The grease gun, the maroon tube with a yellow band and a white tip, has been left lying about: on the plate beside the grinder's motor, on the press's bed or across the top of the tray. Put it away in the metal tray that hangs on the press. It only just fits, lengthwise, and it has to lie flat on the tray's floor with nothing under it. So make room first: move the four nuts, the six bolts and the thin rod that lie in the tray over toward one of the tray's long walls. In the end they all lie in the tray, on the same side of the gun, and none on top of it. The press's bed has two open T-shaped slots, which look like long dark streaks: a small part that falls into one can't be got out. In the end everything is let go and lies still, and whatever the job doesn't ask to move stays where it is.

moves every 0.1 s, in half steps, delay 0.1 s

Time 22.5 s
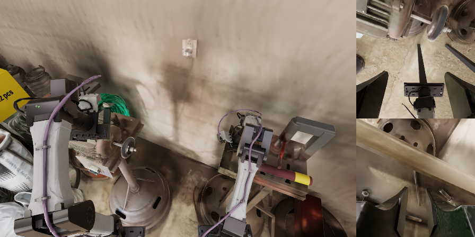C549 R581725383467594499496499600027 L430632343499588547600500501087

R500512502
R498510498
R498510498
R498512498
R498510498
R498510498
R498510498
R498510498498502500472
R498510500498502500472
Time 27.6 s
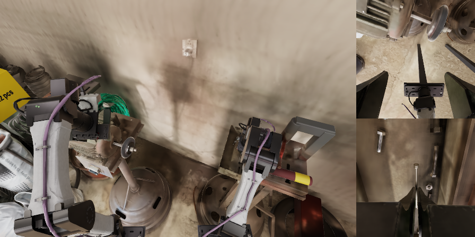C549 R591722377515594532591499459003 L430632343499588547600500501087

R496530500494498504498
R496526498494498504498
R494514498
R496504502
R496498502
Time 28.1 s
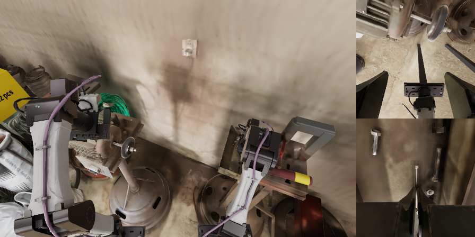C549 R591726377514595529591499459003 L430632343499588547600500501087

R496500500
R494504494
R494504494
R496504494
R496504494
R496504494
R496502496
R496500496
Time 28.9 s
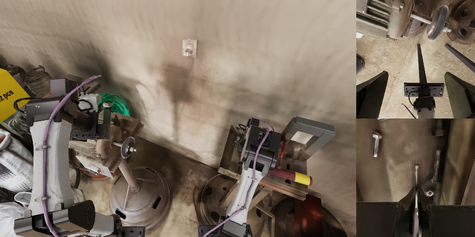C549 R591725377514594530591499459003 L430632343499588547600500501087

R496500496
hold
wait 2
R500500500500500500514
R500500498500500500514
R500500500500500500511
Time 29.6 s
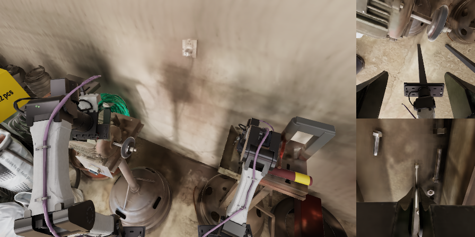C549 R591726377513595529591500459010 L430632343499588547600500501087

hold
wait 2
R500476498
R500452498
R496438524496504502510
R494424555494508502510
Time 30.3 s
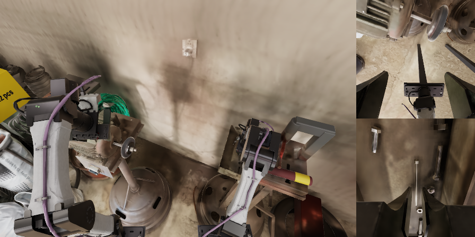C549 R590725375512596526591500459017 L430632343499588547600500501087

R492434593490516505507
R474474596481520511500
R460520563467522516500
R456536527459522517500
R467538492465518512500
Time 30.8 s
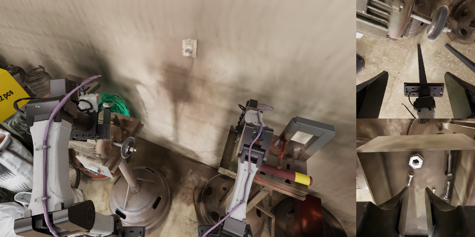C549 R590716399510596526589503454025 L430632343499588547600500501087

R480536475474514506500
R486534463478510503500
R492534476486508501500
R495534484488506499500
R497528490492504497500
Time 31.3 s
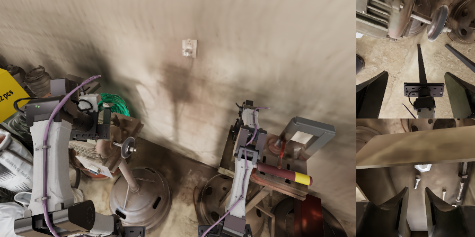C549 R587721398506599515586503449025 L430632343499588547600500501087

R499516492494504496500
R500508496496504496500
R500506498496504496500
R500506498496504496500
R500506498496504496500
R500506496496504496500
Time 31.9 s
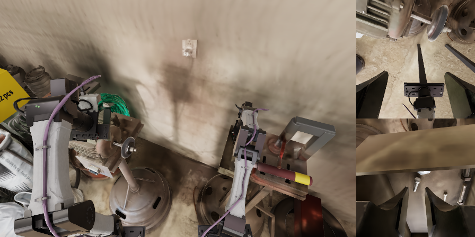C549 R587724398505599513585502448025 L430632343499588547600500501087

R500506496496502496500
R500504496
hold
hold
hold
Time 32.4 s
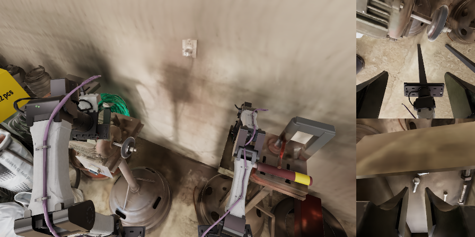C549 R587724397507599511585500447025 L430632343499588547600500501087

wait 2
R496498500
R492498499
R492506499
R494512498
R496518496
R500520498498500500500
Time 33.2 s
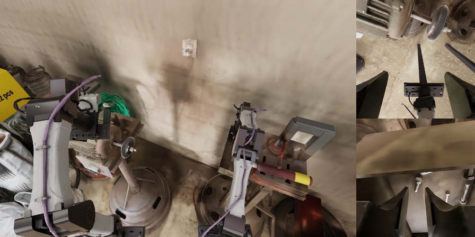C549 R586725397507599510585500447025 L430632343499588547600500501087

R500522500
R500520504
R500514506
R502510506
R502510506
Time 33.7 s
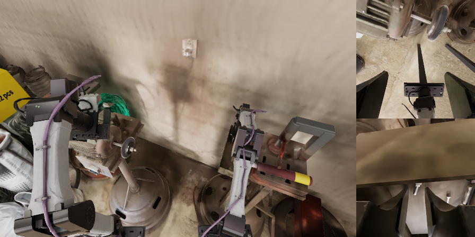C549 R586727396506599509585499447025 L430632343499588547600500501087

R500510506
R500510506
R500510506
R500510506502500500474
R500510504502500500474
R498510502502500500488
R496510502502500502495
R496510502502500502495
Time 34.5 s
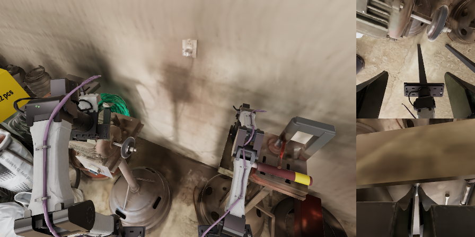C549 R586727396508599508585498447005 L430632343499588547600500501087

R496510502502500502495
R496510502
R496510502
R496490502
R496472502506500502495
R521460491504492496495
R545450481501484490495
R568448473499478484495
R588448464497472480495
R580456471499480482495
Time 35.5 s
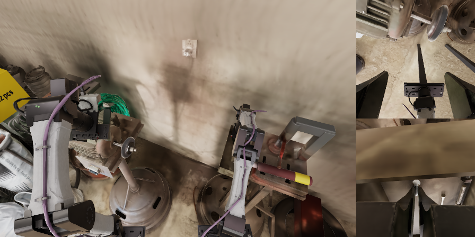C549 R588727394509599508588495453005 L430632343499588547600500501087

R565466482501486486495
R542474495501490490495
R528480498502492494495
R526484498502494494495
R524488500
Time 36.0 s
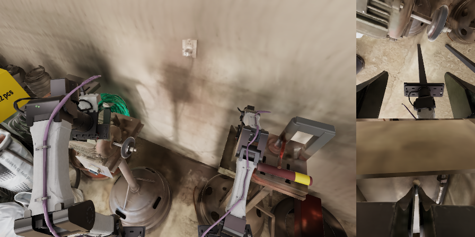C549 R594727391513599506591490459005 L430632343499588547600500501087

R522490501
R522492499
R520492497
R520492495
R520492495
R520492495
R520492495
R520492497
R518492495
